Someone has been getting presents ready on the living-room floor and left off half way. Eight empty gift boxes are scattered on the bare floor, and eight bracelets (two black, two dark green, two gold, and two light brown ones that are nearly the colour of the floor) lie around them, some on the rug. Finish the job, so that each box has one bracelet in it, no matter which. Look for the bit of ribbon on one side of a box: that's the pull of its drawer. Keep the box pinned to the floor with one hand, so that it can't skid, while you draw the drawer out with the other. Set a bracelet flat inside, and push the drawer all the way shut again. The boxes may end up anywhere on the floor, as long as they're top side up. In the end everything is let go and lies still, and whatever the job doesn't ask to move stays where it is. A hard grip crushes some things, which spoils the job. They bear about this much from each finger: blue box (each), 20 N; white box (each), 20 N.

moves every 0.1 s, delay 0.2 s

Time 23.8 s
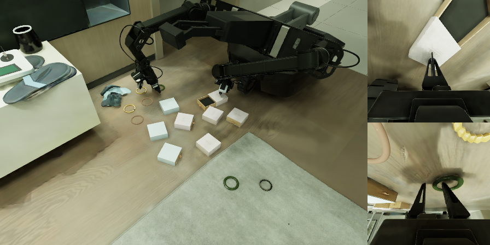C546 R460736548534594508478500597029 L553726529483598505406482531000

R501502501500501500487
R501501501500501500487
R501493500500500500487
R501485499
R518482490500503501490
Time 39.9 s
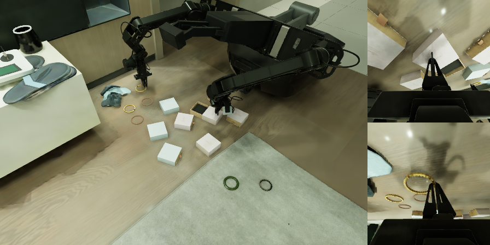C546 R437729551509599486586500552006 L543727488483598506404485478000

R566490466501476499494
R567491467501476499494
R567491466500475498494
R567492466501475498494
R567492467501475498494
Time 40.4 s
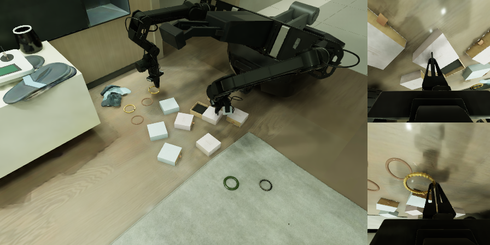C546 R461723539509599494557500582006 L543727488483598506404485478000

R569493466500474497494
R569494467501474496494
R568493467501474496494
R566493465500474496494
R565493465500475496494
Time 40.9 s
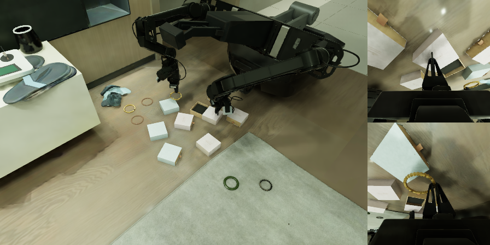C546 R491720523510599502515496599006 L543727488483598506404485478000

R559500468500479496494
R552507472499484497494
R530516483499492499494
R514520493
R501514500
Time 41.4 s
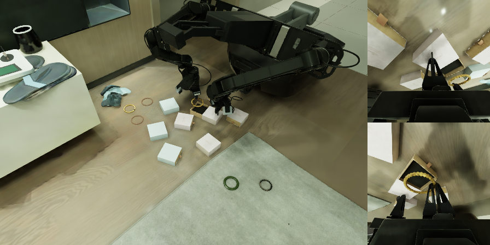C546 R518720508513599507479496598006 L543727488483598506404485478000

R498507501
R499502501
hold
hold
hold
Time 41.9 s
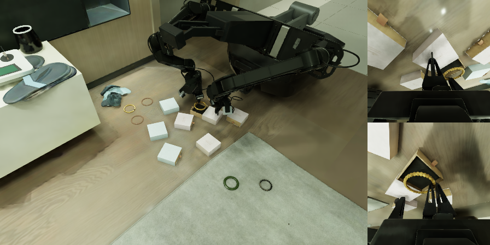C546 R520724507513599507478496597006 L543727488483598506404485478000

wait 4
R501505500501501498495
R502509501502501496495
R500513501
R499514500
R501512499
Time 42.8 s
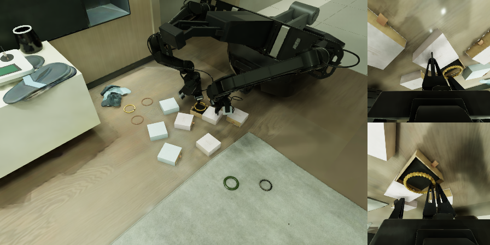C546 R520726507516598508478496597006 L543727488483598506404485478000

R503509498
R503505498
R502502499
hold
hold
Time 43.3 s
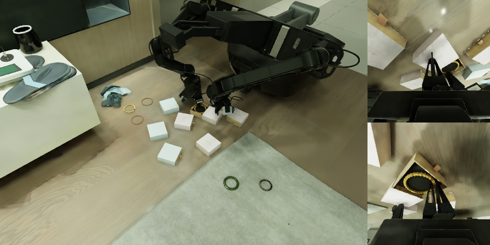C546 R521730507516598508479495598006 L543727488483598506404485478000

R500499500500499500514
R500499500500500500508
R500489499
R500479499 L500501500
R495480502498513498500
R491486505495526496500
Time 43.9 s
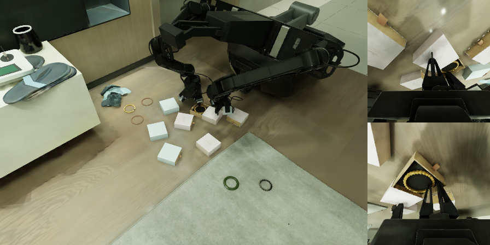C546 R521729507516598509479495598013 L543727488483598506404485478000

R485495511496535494500
R483500514496540492500
R482505516498537491500
R484509518499532490500
R495517508500517495500 L501505500
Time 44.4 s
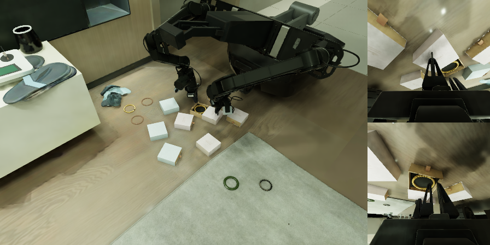C546 R516725509527596489534501594013 L543727488483598506404485478000

R506525499501504500500 L502510500500501500500
R525516486 L501509500
R534505478 L502506500
R541498473 L501506500
R542498472 L501506500
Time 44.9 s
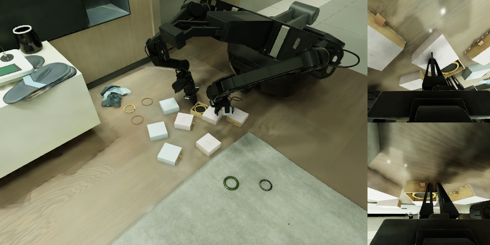C546 R518732510529594483554498584013 L542727487483598505404485477000

R535498477 L501505500
R529497481 L502505500
R516498489 L501506500
R508498494 L502506500
R499496499 L502506500
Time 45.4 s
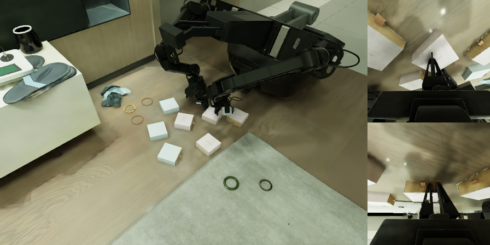C546 R532732500529594483553499585013 L542728487483598505404485477000

R492495503 L502506500
R493488504 L501493500
R493483504 L500480499
R497487502 L500482500
R500494500 L496490500
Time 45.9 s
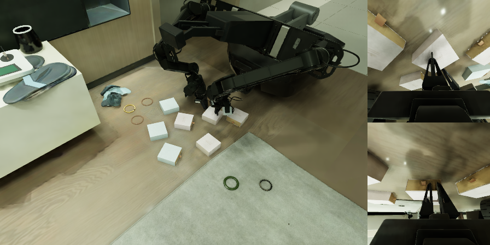C546 R531730501530594483553499585013 L543726487484599505404485478000

R502497499
R502498500
R502498500
R502498500
R501499500
hold
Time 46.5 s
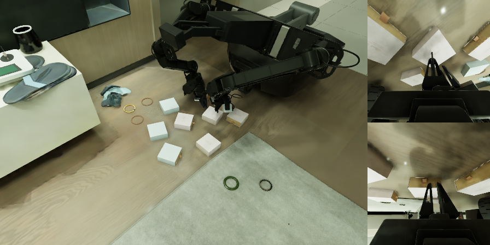C546 R530728501530594482553499585013 L542723488483598506403485479000

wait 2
R501494497498496503540 L499496493502500500500
R501488494496491506540 L497491486505500499500
R508485476492481511540 L487490462510500499500
R510486459490473516540 L478490444513501500500
R513488443488470518540 L474492428513500499500
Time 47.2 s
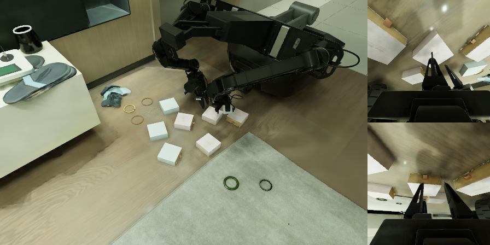C546 R530725500525595482543505590053 L542721484484598512403487478000

R514492440489468519524 L473492427514500499500
R514494440492468521508 L473492427514500499500
R513494440493469522500 L473493426513501499500
R513493439494469522500 L475500433511500500500
R513494440496469522500 L478507440509500500500
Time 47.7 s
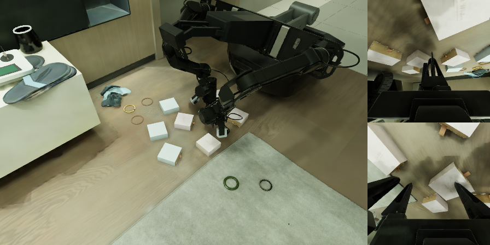C546 R535721474502597475479525595100 L532717454489591540402497478000

R512501445497477518500 L487516464504500500500
R510508451498484514500 L494523484
R503517472499493508500 L500515501
R498522489 L501506503
R495516498
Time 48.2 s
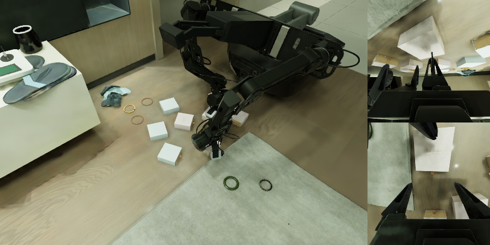C546 R542721449485593467433515573100 L524722434489587548403500477000

R493509500 L497498499
R496503499 L498498500
R497502499 L498498500
R498501499 L498499500
R498501500
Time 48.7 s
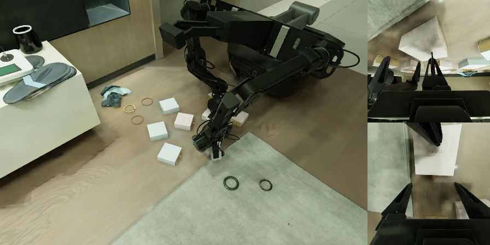C546 R541725447483593467433513573100 L525723435489587549403501478000

R498501500
hold
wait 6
R497513497500500499460 L500505498
R494527494500500499460 L499510496
R492526496501501501460 L500512497
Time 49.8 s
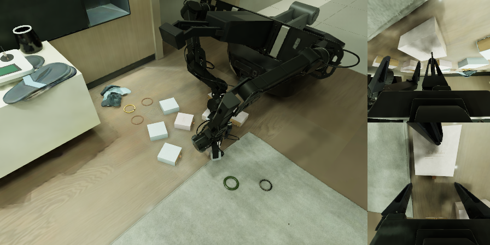C546 R541726447484593467433514573092 L524723435489586549402500478000

R494517499501501501460 L502511500
R498505497500501500460 L502508500
R500499497499501500470 L501508499
R500498498499501500486 L501506499
R501498499 L501503500
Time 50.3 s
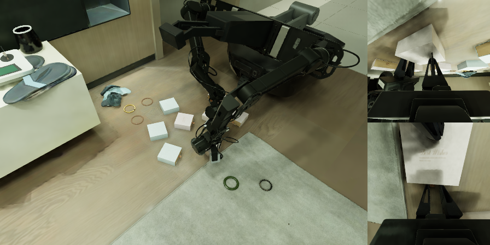C546 R539735446484594468433513573015 L524727434488586549403499478000

R506496502 L503503501
R510495505 L503503501
R520496514 L502503500
R528496520 L502503500
R534497525 L502503500
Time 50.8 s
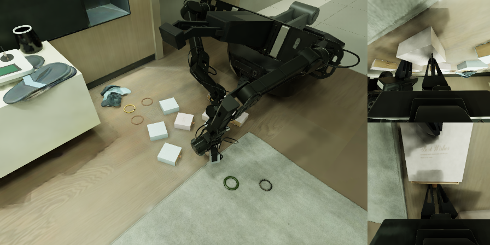C546 R541735448484593468434514573010 L524727434488586550403499478000

R535497526500498500500 L502503500
R530497521 L502503500
R524497516 L502503500
R511497505 L500494499
R502497497 L499486500
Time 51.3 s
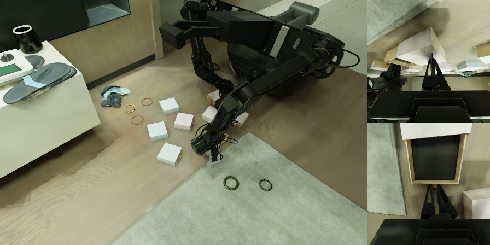C546 R552735458482593468434513574010 L524727434488586550403499478000

R500497496 L499487500
R501497497 L497490501
R501497497 L495492500
R501497498 L496493501
R501497498 L496493501
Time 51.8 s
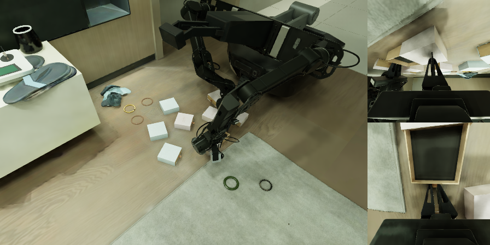C546 R553735459483593468433513573010 L525726434490587548402501478000

R501497497 L496494501
R501498498 L498496500
R502498499 L499498501
R501499499
hold
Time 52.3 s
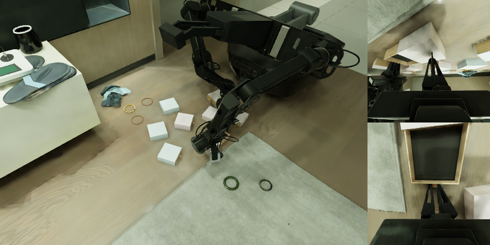C546 R553734459483593468433513573010 L524725434489587548402499478000

hold
hold
R501488503500501500514 L505494496498498499540
R502477507500501500514 L511488491496497497540
R491471522500500499508 L529490477493494495540
R477473537 L545495466490490494540
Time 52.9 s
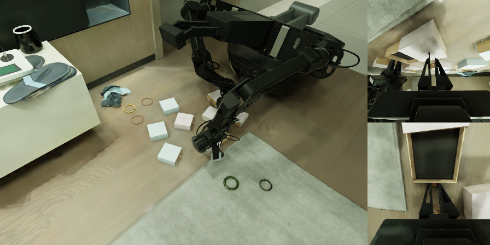C546 R553732459483593468433514573018 L525723434489587548403501477021

R474483538 L560501460489488491540
R479490531 L562503461489489491525
R490497518 L562504459488489492509
R496501510 L561503459488488493500
R498503505 L563503459488487493500
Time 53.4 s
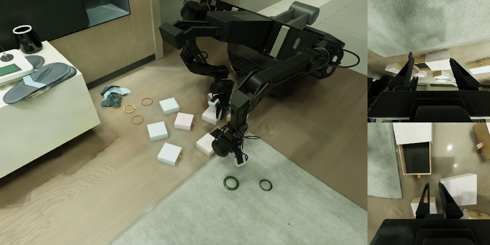C546 R545720470484593467433515573022 L548722417492595531408505460083

R498504504 L563504460488487493500
R498504504 L563505460488488494500
R498504504 L563505461488488494500
R498503503 L558510464490489495500
R499502501 L550515466491491497500
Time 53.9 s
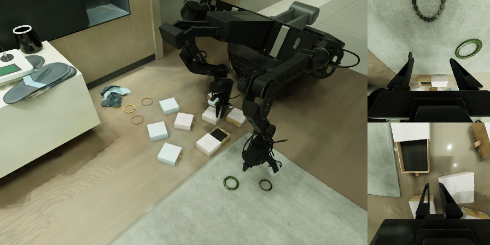C546 R545720472484593467433514573022 L573723398495599512418503442084

L531521480495495498500
L514524492
L501516497
L499506498
L500501497
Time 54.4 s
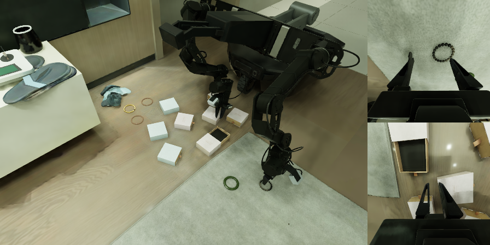C546 R545720472484593468433514573022 L593730387500600501427501432084

L500501497
L500501497
L500501497
L500501498
hold
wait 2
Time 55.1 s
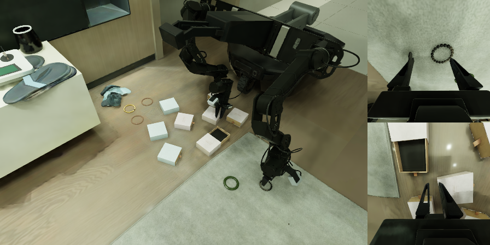C546 R545721472484593468433514573022 L592732386500600500426500432084

L502506498500500500460
L503512496500500500460
L504512498501500499460
L502508500501500499460
L501504501500500500462
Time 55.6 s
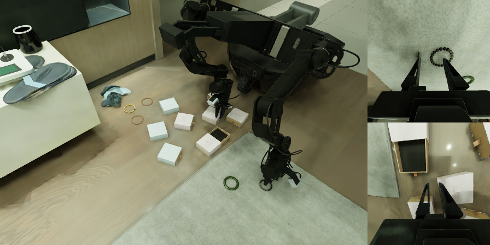C546 R545721472484593468433514573022 L593734385499600500426499433045

L500503501500500500478
L501501502501500500494
L500499502501500500494
L499491502500501500494
L498482503
L486480521500508500494
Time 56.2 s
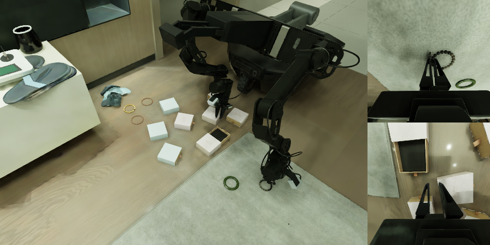C546 R545721472484593468433514573022 L593736385500600500426500432006

L473483536500514501495
L463486554502518501494
L461486560502520500495
L459485562502521501495
L458485562502521502495
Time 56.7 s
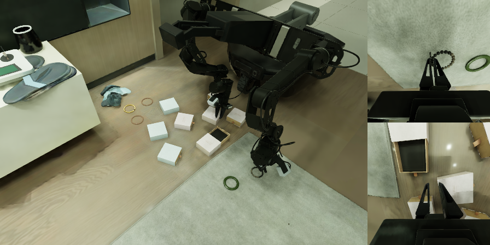C546 R545721472484593468433514573022 L585729396501600498416500445006

L460485561502521501495
L459485561502521501495
L459485561503521501495
L459486562503521501495
L465494556503518501495
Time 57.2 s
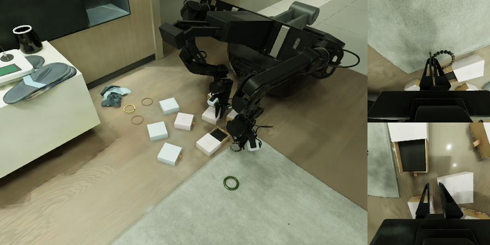C546 R545721472484593468433514573022 L564722428501600498401501483006

L468502551503514501495
L483513529501507500495
L491519513501503501495
L500514501
L501505500
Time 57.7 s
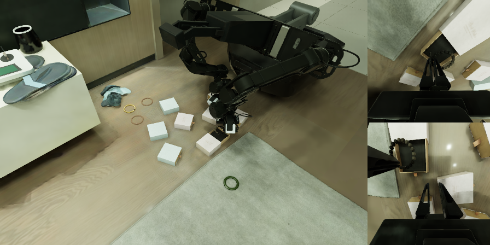C546 R545721472484593468433514573022 L550722449499600500400499506006

hold
hold
hold
L498506502501498500495
L498512504500495500495
L500515504
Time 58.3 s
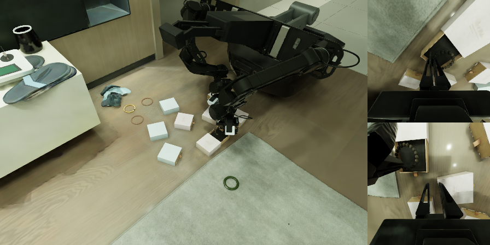C546 R545721472484593468433514573022 L550725449500600500400500506006

L503515503501500499495
L501512500
L499510498
L500505500
L501502500
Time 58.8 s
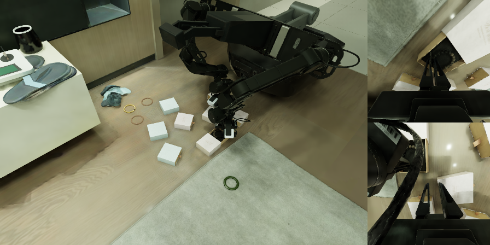C546 R545721472484593468433514573022 L549731450499600500400499502006

hold
hold
hold
hold
hold
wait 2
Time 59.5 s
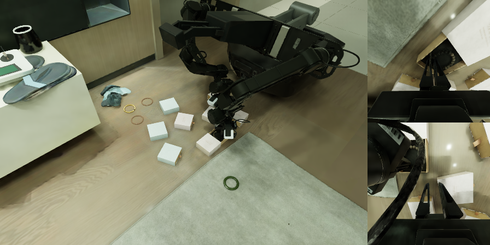C546 R545721472484593468433514573022 L549732450500600500400500502006

R500499500500500500489 L500500500500500500514
R500500500500500500489 L500499500500500500508
R500500501500500500494 L499489500
L499479500
L487477492507496502500
L476480485514493504500
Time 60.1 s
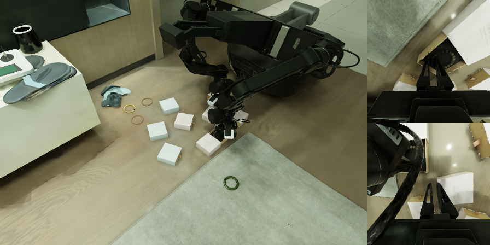C546 R545721472484593468433514573012 L549730450500600500400500503014

L458483468523487504500
L446483459530483504500
R508497493 L447492454524485503500
R516495485500499500500 L455502460517489501500
R520507479 L475514479509495500500
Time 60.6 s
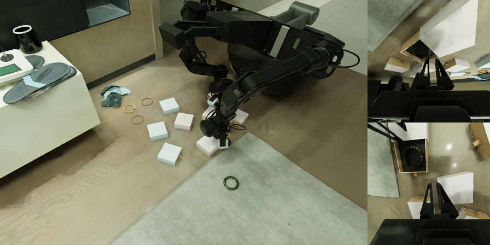C546 R545721472484593468433514573012 L536721445494593537401498488014

R520519477 L491522491
R505529481 L499518500
R490532485 L501512502
R473521479 L499506500
R464506471 L499504499
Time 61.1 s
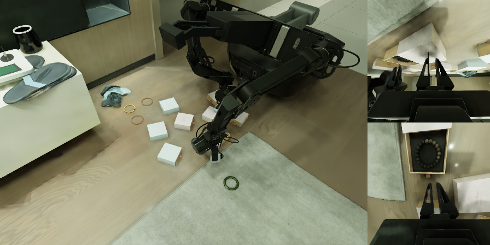C546 R552728464486593467432515572012 L524727434489586549402500478014

R462497465499503501500 L500503500
R461495463498503501500 L501503500
R467497470498502501500 L502503501
R472499477 L502503501
R484499486 L502503500
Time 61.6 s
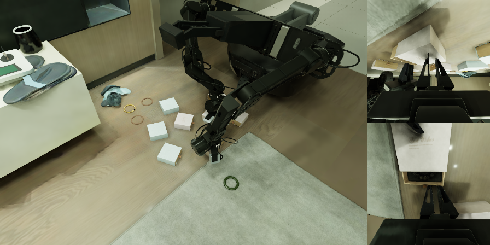C546 R538732452485594468432514572012 L524727434489586550402500478014

R492499494 L501503500
R500497501 L502503501
R507495506 L502503501
R508488506 L501492501
R508483505 L500480501
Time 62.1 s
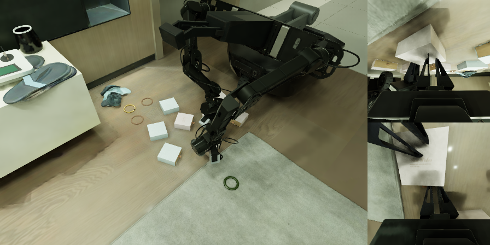C546 R534732448484593467433514573012 L524727434488586550402500478014

R506485499 L499482500
R503491497 L494487499
R501497499 L495493499
R501498500 L496494500
R501498499 L497494500
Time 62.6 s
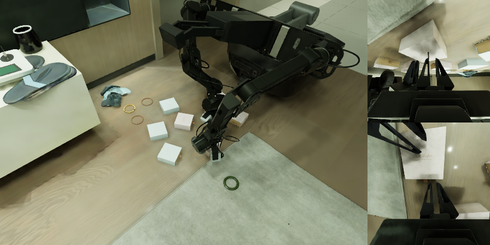C546 R535728450484593467433514573012 L525724434489587549402500479014

R501498499 L497494500
R501498499 L497496500
R501498499 L497497499
hold
hold
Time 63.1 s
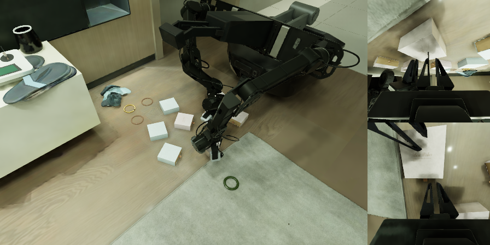C546 R536728450484593467433514573012 L524723434489586549402500479014

hold
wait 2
R496493498499499500488 L496496498498493499540
R492487496497499500488 L491491495496486497540
R470484490494500500500 L475490485494473497540
R452486485492499501500 L461491477493462497540
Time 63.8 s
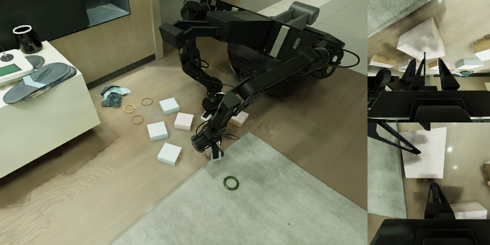C546 R535726450484593467432514572001 L523722433487587547404502471038

R436490482491499503500 L456495475494459499540
R431496484492500503500 L456498477496458501525
R432497484492500502500 L457505476497463503509
R433495482491499502500 L458510478499469504500
R433495482491500503500 L476519487500483502500
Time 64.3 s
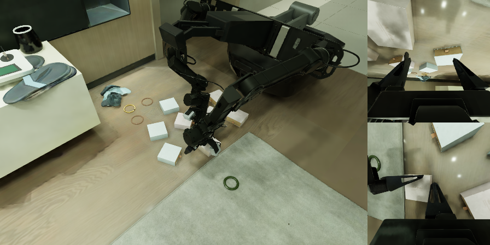C546 R511719441484586452430524568000 L504719422467592523446502416099

R431494482491500504500 L490524494499496501500
R441503485493500503500 L499518498
R449511488495501502500 L502509499
R470519494 L501503500
R488524500
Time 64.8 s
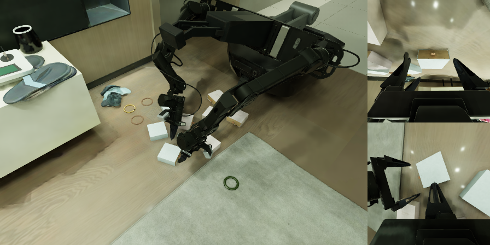C546 R482717432482577439428532562000 L496726418461591515465500406100

R499517502
R500509503
R497502501
R495500500
R496501500
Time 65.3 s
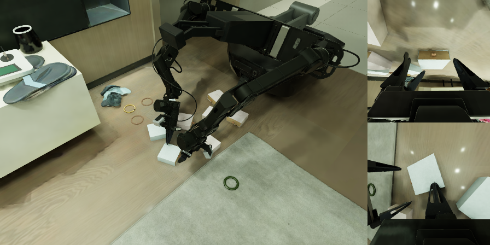C546 R479724431482577439428532561000 L495726418461591515465500406100

R496501500
R497502501
R499502501
hold
hold
